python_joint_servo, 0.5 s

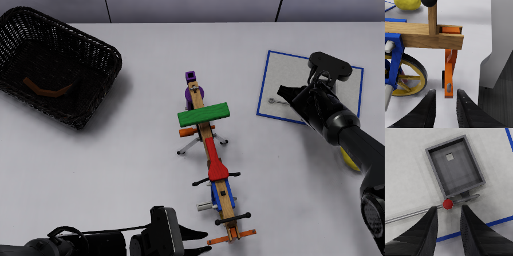R joints 20 122 -80 -34 39 68, 472 -236 55, 44 -26 -86, -46 -89 3, 20. L joints -35 99 -18 48 -54 -9, 178 0 85, 21 -87 -45, -97 -24 2, 19. Camera 28 14 931, 40 0 -92, 1 -100 0
right.servo_j([0.353, 2.125, -1.396, -0.593, 0.684, 1.179])
right.gripper.move(0.020)
left.servo_j([-0.610, 1.729, -0.314, 0.846, -0.946, -0.165])
left.gripper.move(0.019)

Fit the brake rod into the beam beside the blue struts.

right.servo_j([0.336, 2.198, -1.401, -0.682, 0.606, 1.255])
left.servo_j([-0.533, 1.581, -0.304, 0.789, -0.856, 0.128])
left.gripper.move(0.028)
